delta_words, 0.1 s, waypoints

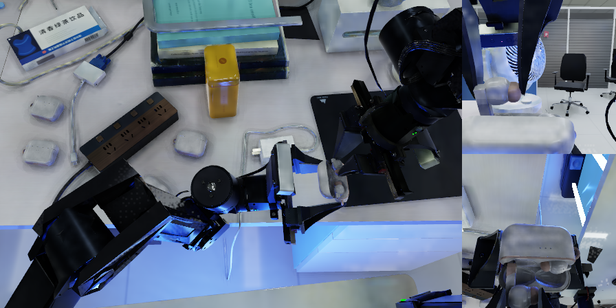R 171 499 229, -35 93 -11, 15 -6 -99, 23. L 176 552 216, 97 -26 1, 1 -1 -100, 59. Camera 688, 2 90 44, 100 -3 0

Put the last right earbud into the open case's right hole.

R right 1 down 5 away 1 tipaway 1 close 6 L right 0 tipaway 0 close 40
